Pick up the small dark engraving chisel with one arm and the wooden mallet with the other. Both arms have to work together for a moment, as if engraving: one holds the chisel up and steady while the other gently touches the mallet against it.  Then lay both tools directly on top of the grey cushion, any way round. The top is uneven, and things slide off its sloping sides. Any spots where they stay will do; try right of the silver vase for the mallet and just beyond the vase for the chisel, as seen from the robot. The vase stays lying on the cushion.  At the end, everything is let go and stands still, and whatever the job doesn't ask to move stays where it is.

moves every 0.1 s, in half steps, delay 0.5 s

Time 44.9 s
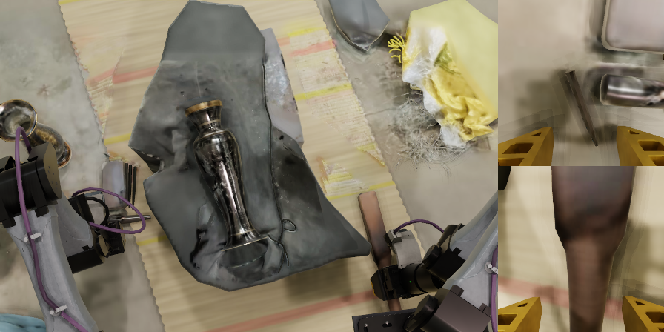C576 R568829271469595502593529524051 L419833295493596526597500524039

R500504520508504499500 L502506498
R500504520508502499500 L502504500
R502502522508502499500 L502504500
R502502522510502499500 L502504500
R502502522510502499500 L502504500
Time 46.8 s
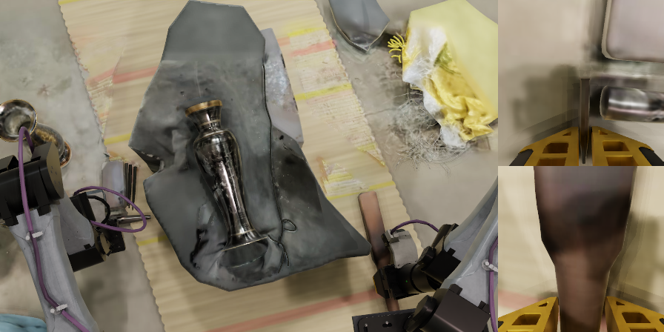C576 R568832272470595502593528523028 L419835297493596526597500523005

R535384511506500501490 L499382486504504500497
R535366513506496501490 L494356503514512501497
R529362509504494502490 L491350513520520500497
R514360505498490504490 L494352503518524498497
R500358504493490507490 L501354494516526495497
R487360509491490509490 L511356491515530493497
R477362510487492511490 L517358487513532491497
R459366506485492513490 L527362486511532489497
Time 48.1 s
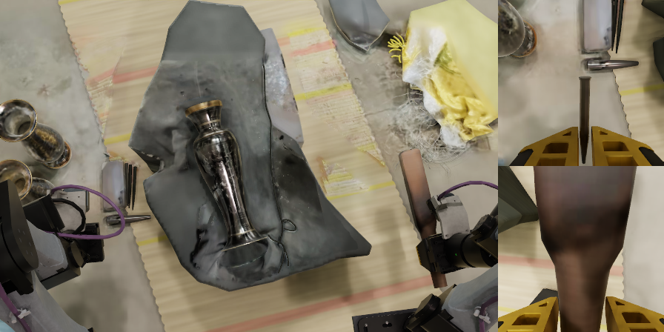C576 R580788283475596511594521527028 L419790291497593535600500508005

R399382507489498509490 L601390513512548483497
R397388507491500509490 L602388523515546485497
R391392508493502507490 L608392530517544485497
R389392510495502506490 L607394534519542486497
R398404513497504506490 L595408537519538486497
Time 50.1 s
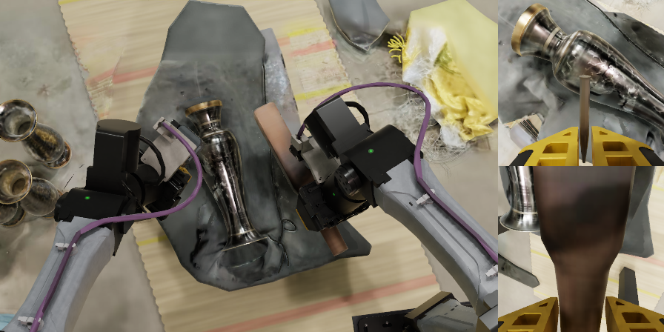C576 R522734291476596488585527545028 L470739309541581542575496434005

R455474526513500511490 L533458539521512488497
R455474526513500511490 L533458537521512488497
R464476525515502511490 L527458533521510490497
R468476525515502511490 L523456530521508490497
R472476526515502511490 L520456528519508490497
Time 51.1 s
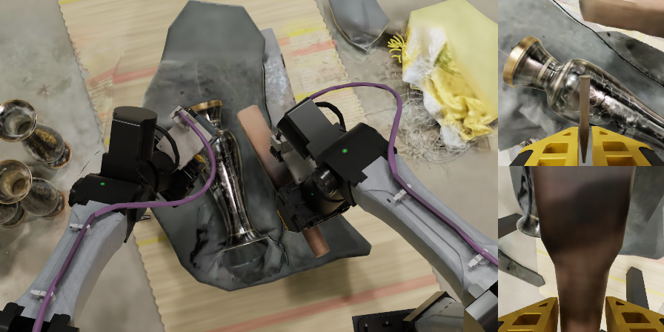C576 R515733290477596486585527545028 L475739314545579542571497430005

R474476526515500511490 L518462524517508489497
R476478524513500511490 L516462524517508491497
R482484520511500509490 L514464521517506491497
R489490513507500507490 L512468519515506493497
R493492507506500505490 L511470517515504493497
R495492506506500505490 L511472517512504495497
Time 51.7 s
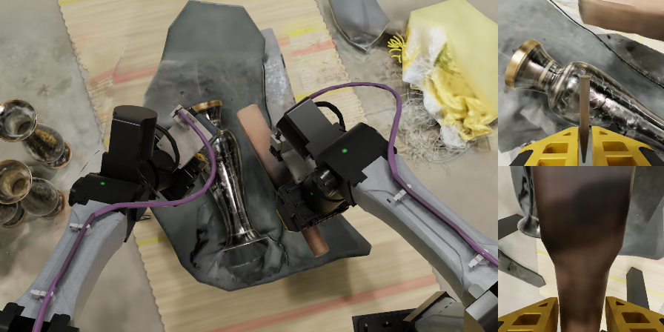C576 R515733290476596487585527545028 L476739315546578543571497429005

R495492506506500505490 L511472517512504495497
R495492506504500504490 L511472515512504495497
R495492506 L509472515512504495497
R495492506 L509472515512504495497
R495492506 L509472515512504495497
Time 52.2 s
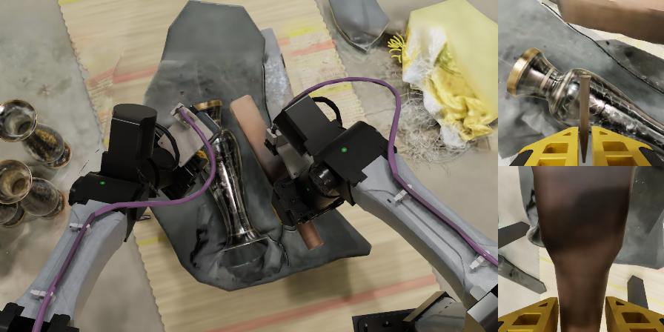C576 R513731292474596490584528546028 L476738315547576544570497429005

R495492506 L509472515512504495497
R495492506 L509472515512504495497
R496494504 L509474515512504495497
R498494504 L507476513510504495497
R498496502 L505480509508502497497
R498496500 L503484506506502499497
R498496500 L502486504
R500496500 L502486504
R500496500 L502488504
R500496500 L502488504
R494494497 L502488504
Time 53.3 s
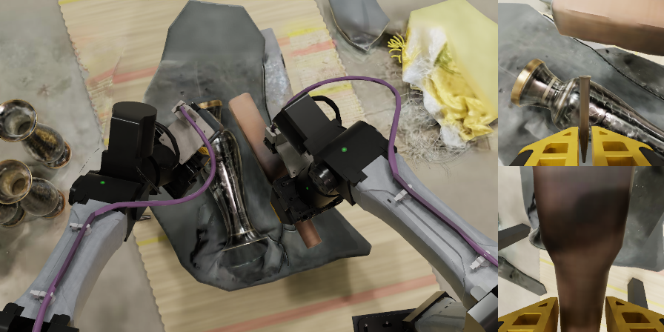C576 R512731293473596491584528546028 L477736317549574546569499428005

R489494493 L502486504
R489494493 L502486504
R485494491 L502488502
R483494492 L500490502
R483494492 L500490500
R483494492 L500490502
R483494492 L500490502
R485496493 L500490500
R484496495 L500490502
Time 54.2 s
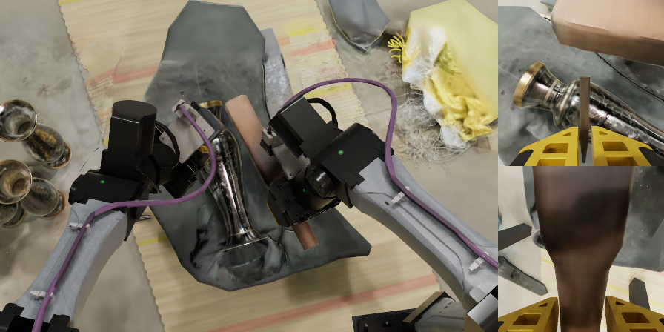C576 R511731292473596491584528546028 L477736317549574546569499427005

R485500493 L500490502
R486500495 L500490502
R486502495 L500490502
R488502497 L500490500
R488502497 L500492500
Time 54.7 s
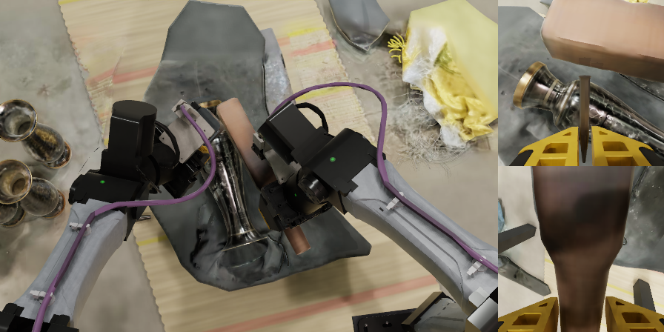C576 R508730290472596491584529547028 L477736317549574546569499427005

R488502497 L500492502
R488504497 L500492500
R486504497 L500492500
R486504497 L500492500
R484504497 L500492502
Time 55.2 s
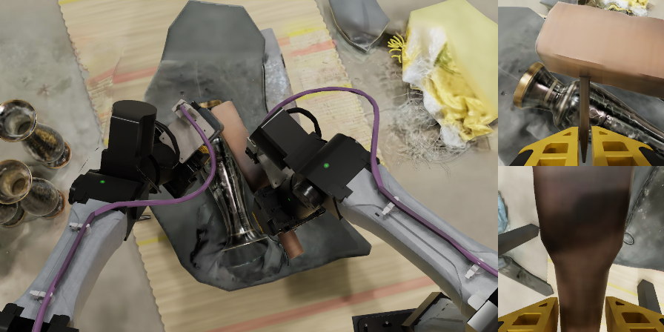C576 R506729289471595491584530546028 L477736317550574546569499427004

R482506494504496498490 L500492500
R480506494504494498490 L500494500
R478506494502492500490 L500494500
R479506492502492502490 L500494500
R500500500500500500490 L500494500
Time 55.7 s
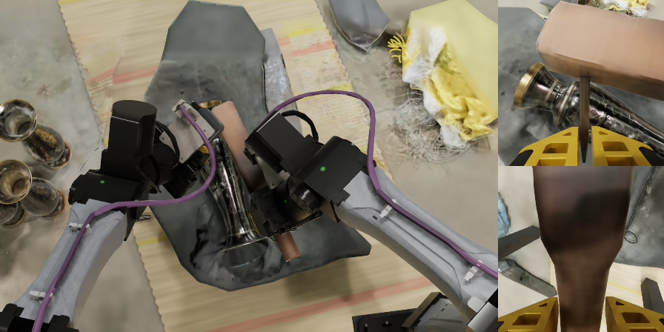C576 R505729288472596492585529543028 L477735317550574546569499427004

L500494500
L500494500
hold
hold
hold
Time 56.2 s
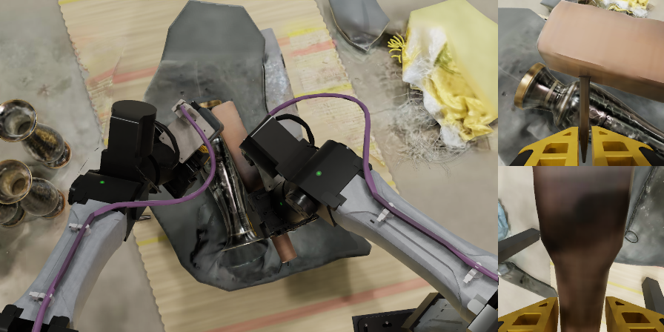C576 R504729288473596493587527542028 L477735317550573546569500427004

hold
R505506510502504502490 L484498521496500502497
R510512523504508504490 L470496542494500503497
R515520533505514507490 L460496565491500507497
R521528540505518507490 L448514570485498511497
R525534534506520505490 L449538550475498512497
R523534534505520507490 L462550547471500513497
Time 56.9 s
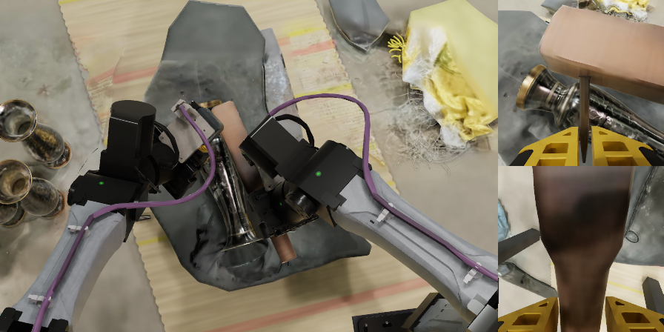C576 R504729288473596493587528541028 L477734317550573547568500427004

R519536534507522509490 L477554550469500513497
R517536536509524509490 L485556559471498513497
R512524527507520509490 L485556533473498512497
R506528525507518507490 L489564531473496514497
R502536526507516507490 L495568538471494515497
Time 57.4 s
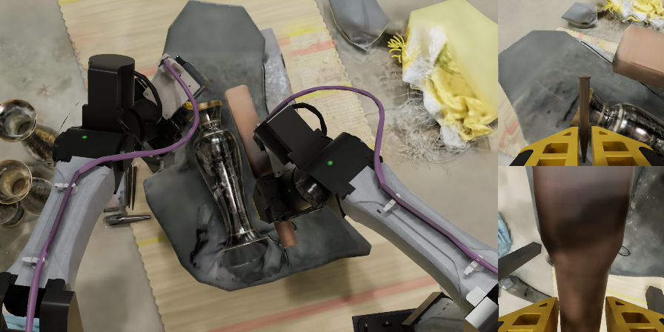C576 R506732294469595498589530535028 L471728333547572550569505428004

R504552526505516507490 L503572558470494517497
R506546521502516502490 L497572534473494516497
R500556518500514502490 L504588520468494517497
R493568515498512500490 L507600517466492519497
R493584511498512500490 L511610537468492521497
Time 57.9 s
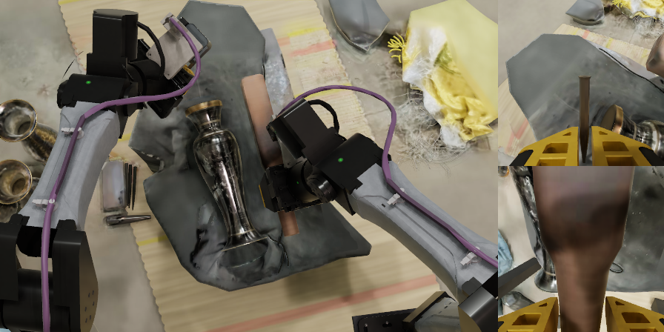C576 R508737299465594505590532529028 L471728347546576546568503427004

R491588509498512500490 L506634519466492521497
R489582507500512500490 L498644496466490521497
R489572511502510500490 L492640481466490519497
R489562509502510500490 L490624481470490517497
R491556505502508500490 L489610483474490516497
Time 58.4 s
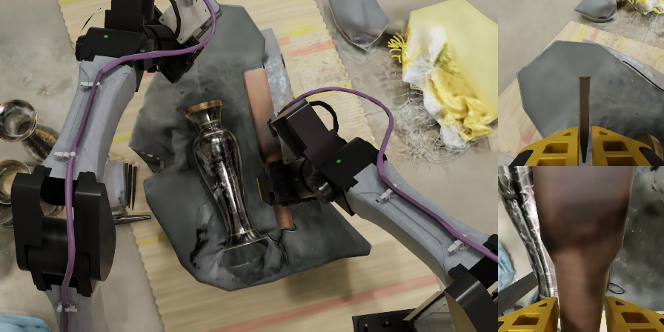C576 R507744303463592509590534526028 L475733361541581543568504427004

R496552502502508498490 L490598481477492514497
R500544498500508498490 L490584481481492512497
R503544494498508496490 L489576483483492511497
R505544492498508496490 L489570485485494511497
R505546490499506494490 L491574485485494511497
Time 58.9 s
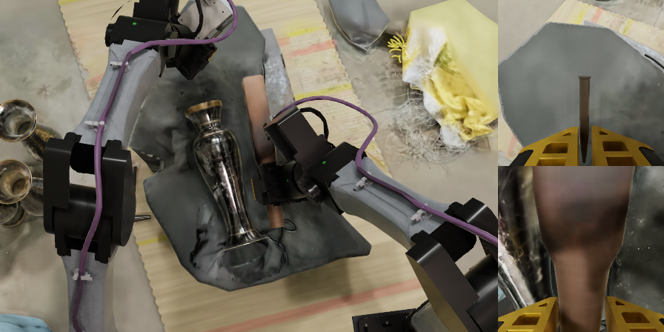C576 R504755305462592509591535523028 L477749365535587535568502427004

R509542489499506494490 L491574483485494511497
R509542489499506494490 L492576481485494509497
R509542489499506494490 L490574481485494509497
R511540489497506494490 L488574481483494509497
R513538489497506492490 L488578477481494508497
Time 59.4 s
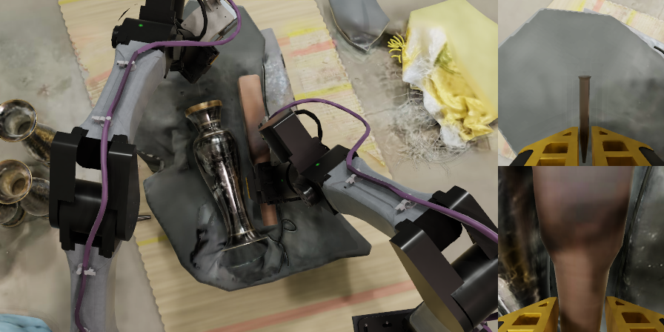C576 R502759307460591511590537522028 L477753365533588534569502427004

R513536489497508492490 L488580475481494508497
R513534489499508494490 L488574475483494509497
R513532489499506494490 L488570477483494509497
R515530489499506492490 L488570475483494509497
R515528489497506492490 L486570473481494508497
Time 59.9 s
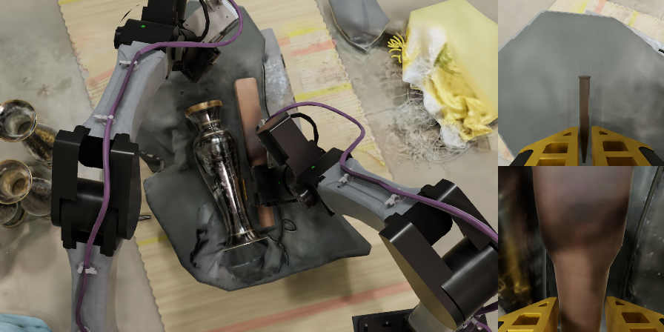C576 R501762306460591511590537523028 L478754366533588534569503427004

R517528487497506492490 L486570473481494508497
R517530487497506492490 L486572473481494508497
R517528487497506492490 L486570473481494508497
R517528487497506492490 L486570473481494508497
R517528487497506492490 L486572473481494508497
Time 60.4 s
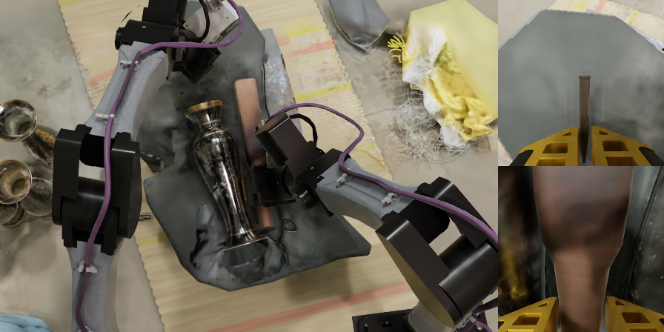C576 R501763307460591511590537522028 L478755366533588535569503427004

R517528487497506492490 L486570473481494508497
R517528487497506492490 L486570473481494508497
R515526489499506492490 L486570473481494508497
R510518495499504494490 L486570473481494508497
R508512497498504496490 L486572473481494508497
R510512497498504496490 L488564473483494509497
R510512497498504496490 L490548475485496507497
R510512497498504496490 L493528483490496505497
R510510495496504496490 L495522486492498503497
R510510495496504496490 L495522486492498503497
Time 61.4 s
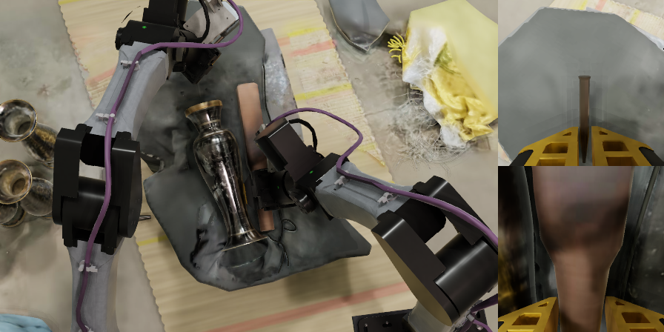C576 R501765305461591511591536522028 L478757366532588534569503428004

R510510495496504496490 L495522486492498503497
R510510495496504496490 L495522486492498503497
R510510495496504496490 L495522486492498503497
R510510495496504496490 L497520486492498503497
R510510495496502496490 L497518486494498503497
R510510495496502496490 L497512488494500503497
R510510495498502496490 L499508490
R510510495496502496490 L499506492
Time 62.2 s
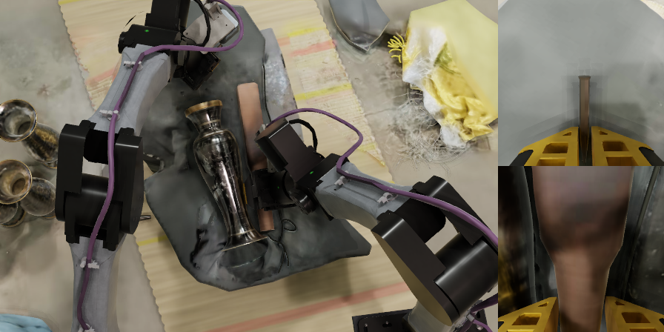C576 R501765305460591511591537521028 L477761364530590531570501429004

R510510495496502496490 L499506492
R510508495497502494490 L499502494
R510508495497502494515 L501502494498500502517
R510508495497502494514 L501502494498500502517
R510508495497502494513 L501502494498500502513
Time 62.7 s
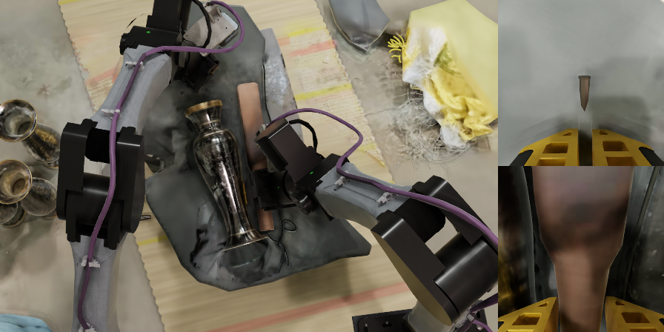C576 R501765305460591511590537521028 L476763363529591530571501429004

R507508495 L501502494
R505506492 L499502494
R503504492 L499502494
R503504492 L499500494
R513480489 L497476494500498498500
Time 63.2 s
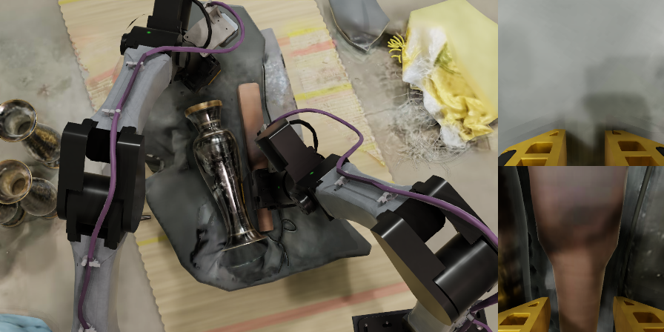C576 R502766306462592512591536520039 L476763363528591529571501429020

R521458488 L495452493502496496500
R538422483 L493410493505492492500
R546386482 L488366497511488489500
R559362493504500496500 L477330490517486485500
R547398496503498494500 L480350496517490487500
R552398499503498486500 L473350488517490485500
R562404502506500476500 L456370472513488485500
R575388511511502469500 L440376450509488485500
